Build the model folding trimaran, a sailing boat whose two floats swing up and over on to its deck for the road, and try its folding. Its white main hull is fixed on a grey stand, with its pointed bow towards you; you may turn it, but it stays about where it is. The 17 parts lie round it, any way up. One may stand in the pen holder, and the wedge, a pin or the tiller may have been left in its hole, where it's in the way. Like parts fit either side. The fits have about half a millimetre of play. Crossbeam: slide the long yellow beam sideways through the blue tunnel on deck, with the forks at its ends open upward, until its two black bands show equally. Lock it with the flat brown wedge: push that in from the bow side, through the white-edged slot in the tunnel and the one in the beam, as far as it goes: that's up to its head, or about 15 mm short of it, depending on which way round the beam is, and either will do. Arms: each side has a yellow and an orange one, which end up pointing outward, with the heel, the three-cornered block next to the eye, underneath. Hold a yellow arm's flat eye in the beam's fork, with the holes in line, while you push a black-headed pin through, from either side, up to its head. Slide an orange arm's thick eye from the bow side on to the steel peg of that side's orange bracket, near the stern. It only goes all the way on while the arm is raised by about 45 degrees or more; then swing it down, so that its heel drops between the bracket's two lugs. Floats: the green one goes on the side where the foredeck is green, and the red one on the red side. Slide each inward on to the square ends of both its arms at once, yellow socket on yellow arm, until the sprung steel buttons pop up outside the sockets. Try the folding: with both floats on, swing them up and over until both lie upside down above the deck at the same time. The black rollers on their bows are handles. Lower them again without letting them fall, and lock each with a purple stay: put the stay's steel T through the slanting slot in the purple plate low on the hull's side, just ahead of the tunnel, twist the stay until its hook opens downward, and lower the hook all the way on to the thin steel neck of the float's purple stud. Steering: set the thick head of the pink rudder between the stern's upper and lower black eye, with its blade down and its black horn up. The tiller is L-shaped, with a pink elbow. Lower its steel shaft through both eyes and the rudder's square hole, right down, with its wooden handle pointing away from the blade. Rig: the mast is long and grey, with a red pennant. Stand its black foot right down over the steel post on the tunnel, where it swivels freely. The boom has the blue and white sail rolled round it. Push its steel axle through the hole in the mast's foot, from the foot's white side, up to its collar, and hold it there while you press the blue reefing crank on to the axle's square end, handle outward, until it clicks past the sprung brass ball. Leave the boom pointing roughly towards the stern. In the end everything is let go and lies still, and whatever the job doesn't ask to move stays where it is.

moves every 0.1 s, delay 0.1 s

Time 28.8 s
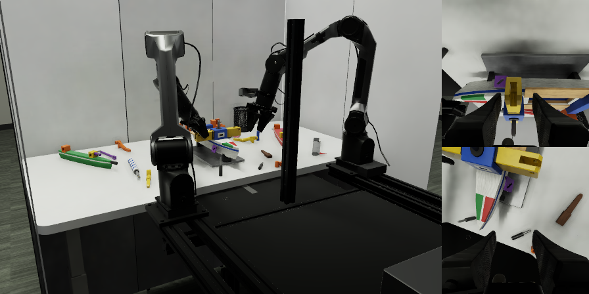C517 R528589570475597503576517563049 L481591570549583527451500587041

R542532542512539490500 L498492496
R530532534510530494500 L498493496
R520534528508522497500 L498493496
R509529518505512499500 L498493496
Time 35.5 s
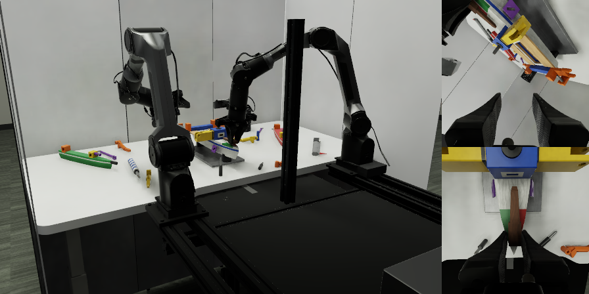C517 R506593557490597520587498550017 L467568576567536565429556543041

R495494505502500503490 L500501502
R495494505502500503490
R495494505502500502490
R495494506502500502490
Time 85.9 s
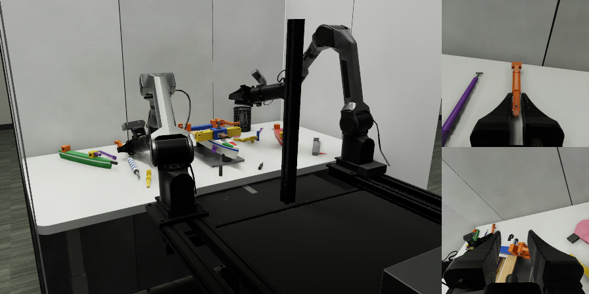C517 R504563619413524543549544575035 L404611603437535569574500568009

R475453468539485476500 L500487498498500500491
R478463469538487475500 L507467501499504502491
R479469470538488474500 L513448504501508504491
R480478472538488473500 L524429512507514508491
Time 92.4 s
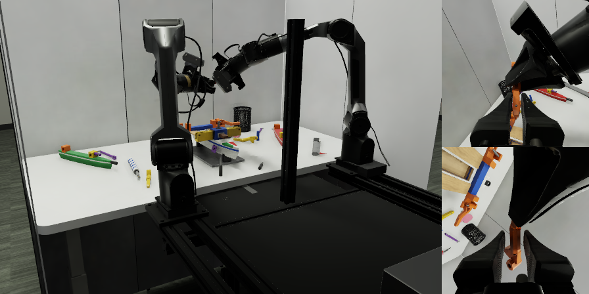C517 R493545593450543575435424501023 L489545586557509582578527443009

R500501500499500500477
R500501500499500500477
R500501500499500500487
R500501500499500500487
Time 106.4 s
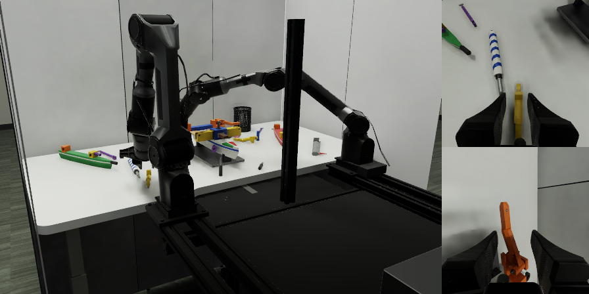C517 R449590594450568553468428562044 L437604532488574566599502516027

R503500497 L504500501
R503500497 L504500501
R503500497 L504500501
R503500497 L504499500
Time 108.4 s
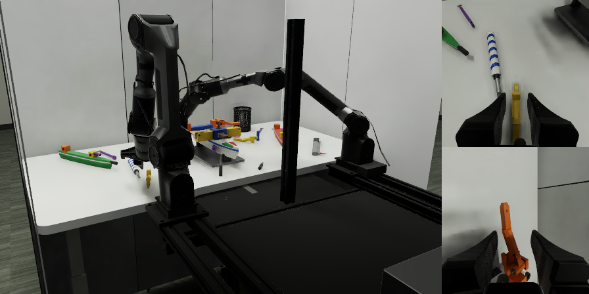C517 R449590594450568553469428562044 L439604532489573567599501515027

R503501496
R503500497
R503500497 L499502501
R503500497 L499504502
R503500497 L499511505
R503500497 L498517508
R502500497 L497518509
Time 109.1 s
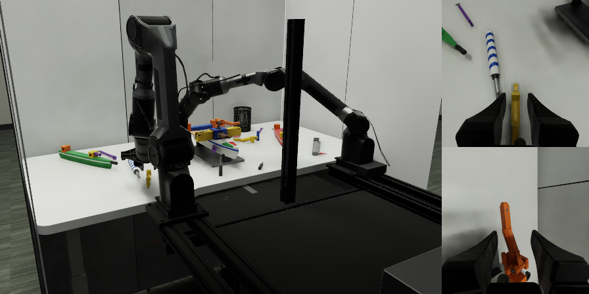C517 R449590594450569553469429563044 L439607533490574566599501514027

R501501497 L496517510
R501501498 L495512509
L496509508
L496504506502500501473
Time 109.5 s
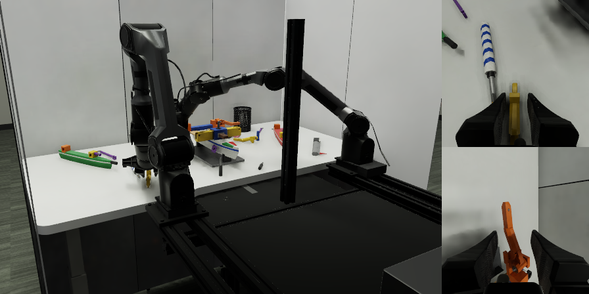C517 R450590593451569553469429563044 L439612535490574566599501515027

L497502505501500501473
L497500504501500501486
L498500503501500501487
L498500502500500501487
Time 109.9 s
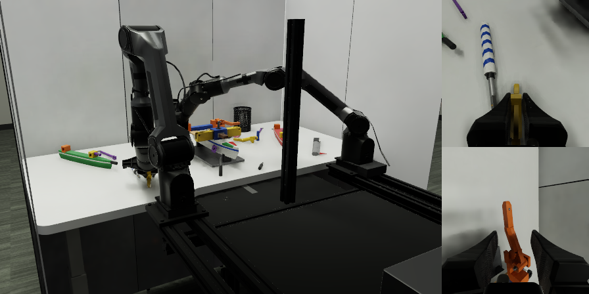C517 R450590593451569553469429563044 L438612535489573567599501515013

L498500502500500500487
L499501502
L499501502
L498501502
L498501502
L498500501
L498500501
L498501502
L498501502
L498500501
L499501501
L499501501
L498500501
L498501501
L498501501
L498500502
L498500501
L499501501
L498501501
L498500501
L499501501
L498501501
L498500501
L499501501
L499501501
L498500501
R500500492499500499500 L500496502
R501500485498500497500 L501491503500501498490
R503494476496496499500 L494480505498497498490
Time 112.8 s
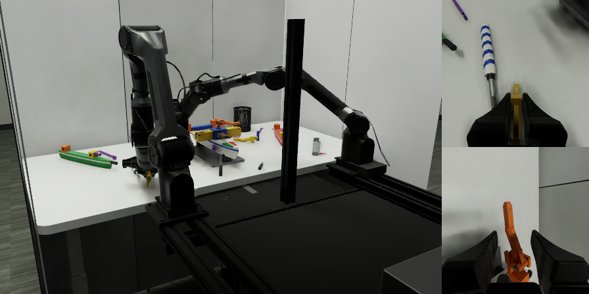C517 R450591592451569553468429563044 L438611536489573567599501515013

R504486469494493502500 L487471506497493498490
R506474468491487509486 L470468512496480496490
R506465469490483515486 L458470517495469494490
R511459469489482520492 L461472522496462488490
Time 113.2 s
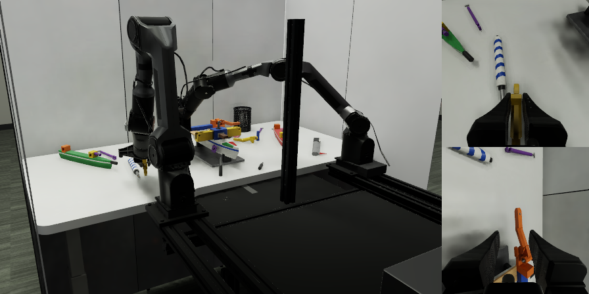C517 R452584581442570541465433566032 L431602540481575563595499530013

R517456472489483522500 L470472523498458482490
R526455475489486524500 L491473525500460474490
R532454476490487525500 L507473527502463469490
R539453477490490526500 L529470531503469464490
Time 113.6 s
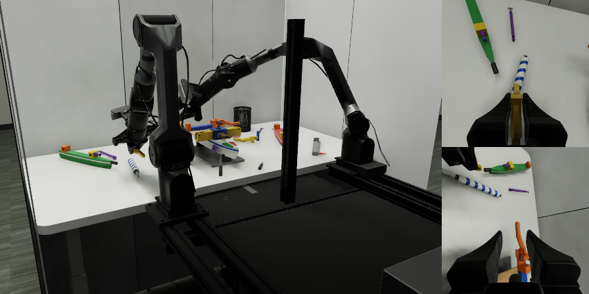C517 R460570571421557521470433568031 L425594548473581552571481568013

R544451478491492527500 L543467534504474460490
R550452482492494527500 L557463534504481459490
R554453485494496528500 L563459533504486459490
R550461490495499525500 L567456529503492461490
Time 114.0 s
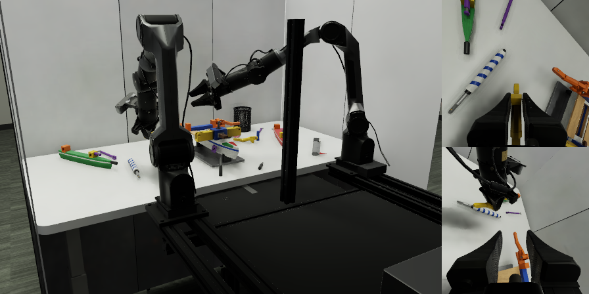C517 R476554563406533509483433572031 L440585560496586551538454580013

R545467493496500522500 L568452526504495463490
R532477499497501515500 L567450521503499465490
R522484502498502511500 L565448518503502467490
R511491504499502506500 L555451513503504473490
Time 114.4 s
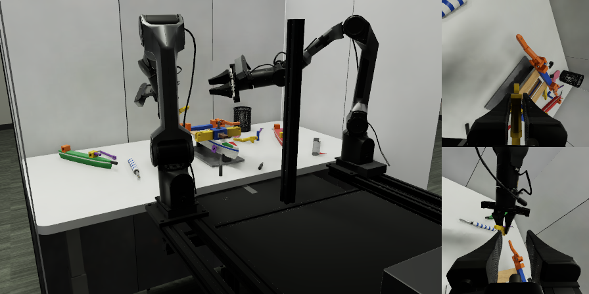C517 R489546560401515506494433574031 L462571568526579555513440579013

R505495505499502503500 L547457508503504477490
R501498506 L534468503502504484490
R500499506 L525475501501503488490
R500500506 L514482500501503493490
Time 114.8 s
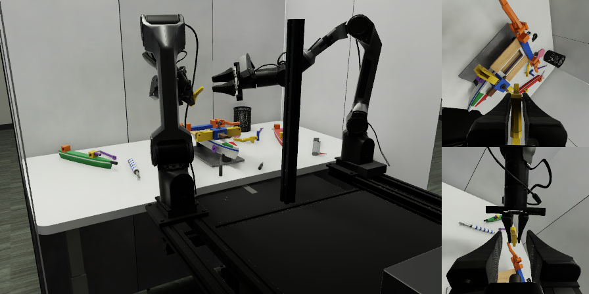C517 R490545560401513506496434575031 L474561572542571557503436577013

R500500506 L508487499500502496490
R500500506 L505491498
R500499506 L504493498
R500499506 L503493498
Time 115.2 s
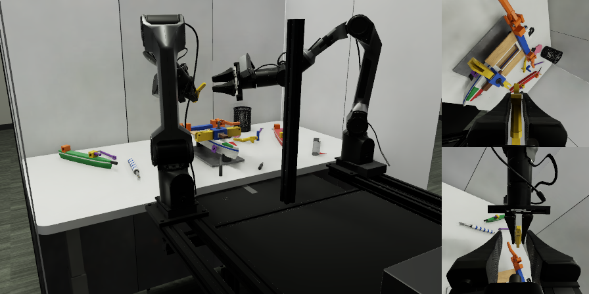C517 R490545560401513507496434575031 L475560572543570557502436577013

R500500504 L503493498
R500500504 L503493498
R500500504 L503494498
R500500504 L503494498
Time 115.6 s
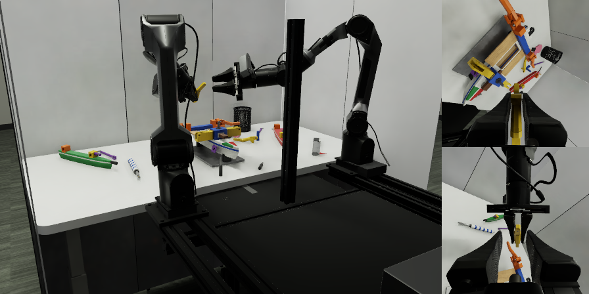C517 R490545560401513507497434575031 L475559572544570557502436577013

R500500503 L503495498
R500500503 L502495498
R500500503 L502495498
R500500503 L502495499
R500500503 L502495499
R500500503 L502495499
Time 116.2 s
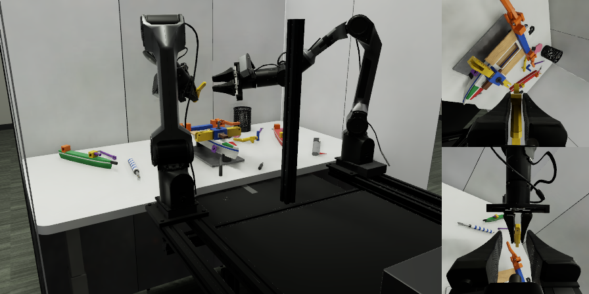C517 R490544560401513507497434575031 L475559572544570557502436577013

R499500502 L502495498
L502496498
L502496498
L501496499
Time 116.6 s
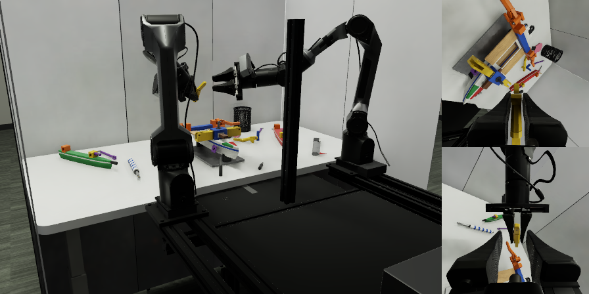C517 R490544561401513508498434575031 L475559572545570556502436577014

L501496499
L501496499
L501496499
L501497499
L501497499
L501497499
L501497499
R496500502 L500498499
R492500502 L500498499
R487499504 L500498499
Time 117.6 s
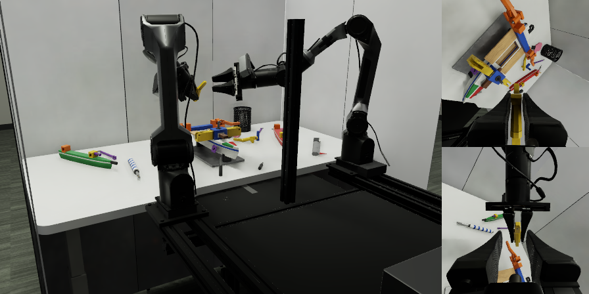C517 R489545561401513508497434575031 L475559572545569556502436577014

R485499504
R486499503
R488499502
R490499501
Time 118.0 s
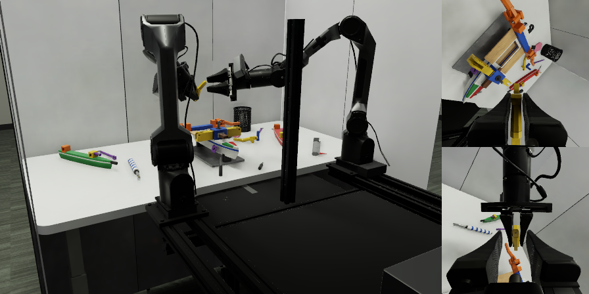C517 R485545563401513508498434575031 L476558572545569556502436577014

R490499500
R492500499
R491500499
R491500499
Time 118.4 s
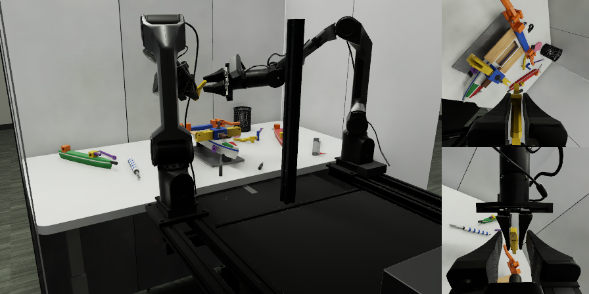C517 R482545564401512509499434575031 L476558572545569556502436577014

R492500498
R495501497
R498501496
R499501496
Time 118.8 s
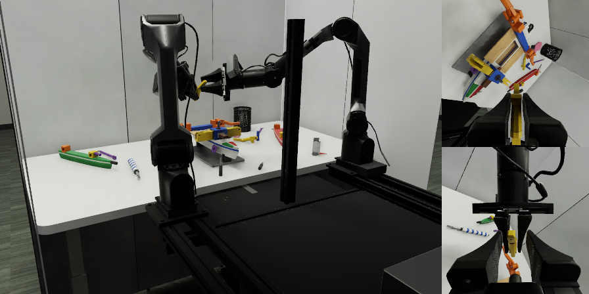C517 R480545564401512509499434575031 L476558572545569556502436577014

R499500496
R499500496
R499500496
R499500496
R499500496
R499501497
R499500498
hold
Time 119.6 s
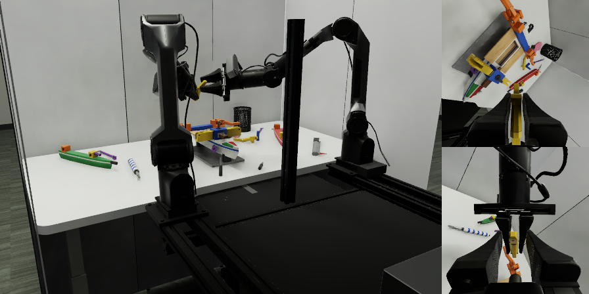C517 R480545563401512509498434575031 L476558571545569556502436577014

R500500499500500499469
R500500499500500499469
R500500499500500500483
R500500500500500500491
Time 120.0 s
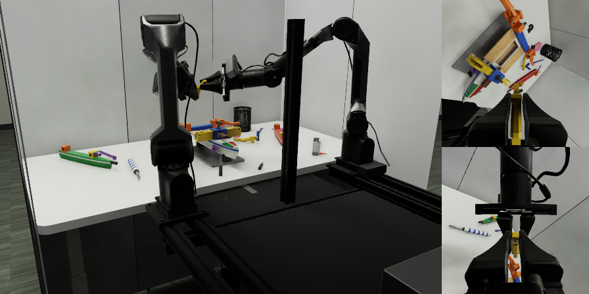C517 R480546563401513508498434575009 L476558572545569556502436577014

R500499500500500500491
R500500500500500500491
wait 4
L500501500500500500514
L500501500500500500514
L500500500500500500511
hold
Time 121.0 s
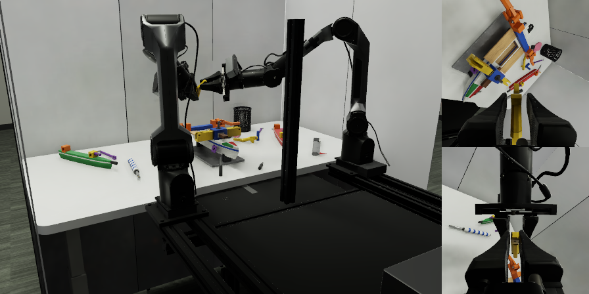C517 R480545563401513508498434575009 L476558572545569556502436577026

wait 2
L498498497
L496495495
L491486488
L486479482
L470487478499499507515
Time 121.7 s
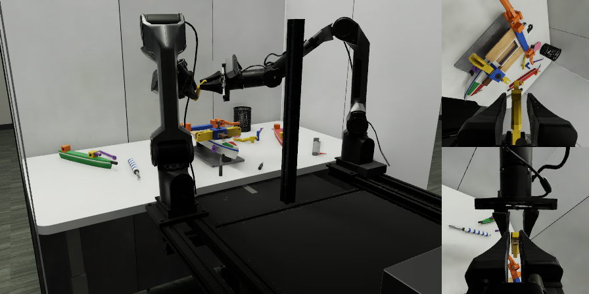C517 R480545563401513508498434575009 L472553568545569556503436577029

L456498477498497515515
L444522484496496525508
L438541491495496532500
L434551496496499538500
